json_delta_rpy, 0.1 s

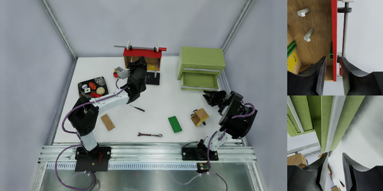R 363 -390 79, 88 26 -39, -37 -12 -92, 29. L 446 27 302, 99 17 -3, 3 0 100, 29. Camera -174 2 951, 51 1 -86, 1 -100 -1

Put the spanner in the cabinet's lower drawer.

{"right": {"position": {"x": -5.0, "y": 4.8, "z": 3.7}, "rotation": {"roll": -2.3, "pitch": 0.3, "yaw": 3.2}, "grip": 0.41}}
